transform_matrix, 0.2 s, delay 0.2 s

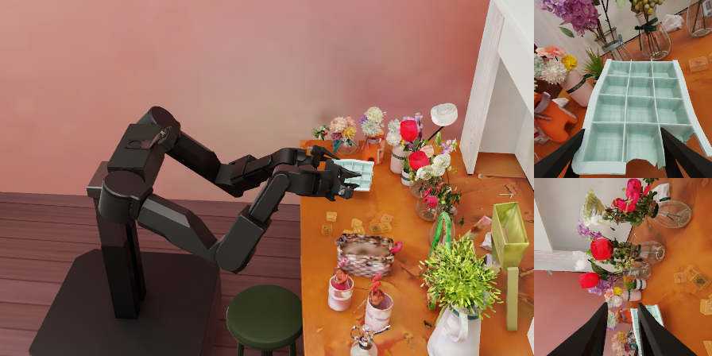R 780 -157 243, 86 45 -24, -13 -27 -96, 29. L 738 130 88, 98 2 -18, -6 -89 -44, 68. Base. Camera 645 -1566 1204, -7 82 -56, 100 8 0
right matrix: 0.493 -0.129 0.860 0.780 -0.853 -0.267 0.449 -0.157 0.171 -0.955 -0.242 0.243; gripper: 0.029
left matrix: 0.168 -0.065 0.984 0.738 -0.446 -0.895 0.017 0.130 0.879 -0.442 -0.179 0.088; gripper: 0.068
base: 0.000 0.000 0.000

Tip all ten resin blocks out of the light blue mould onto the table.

right matrix: 0.494 -0.131 0.860 0.780 -0.853 -0.266 0.449 -0.157 0.170 -0.955 -0.243 0.243; gripper: 0.030
left matrix: 0.170 -0.078 0.982 0.738 -0.401 -0.916 -0.004 0.133 0.900 -0.394 -0.187 0.087; gripper: 0.027
base: 0.000 0.000 0.001
